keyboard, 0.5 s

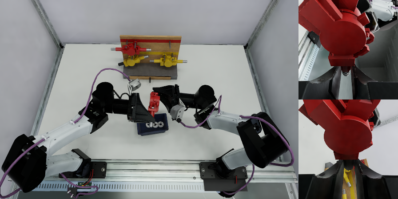R 24 701 435, -99 -10 6, 11 -92 39, 17. L 9 690 312, 99 8 -7, 7 -98 -21, 17. Camera 938, 0 87 50, 100 0 0

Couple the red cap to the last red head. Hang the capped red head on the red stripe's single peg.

R> d1 r12 w3 i12 e1 l1 x17 L> d1 r14 s2 k12 q1 j1 x17
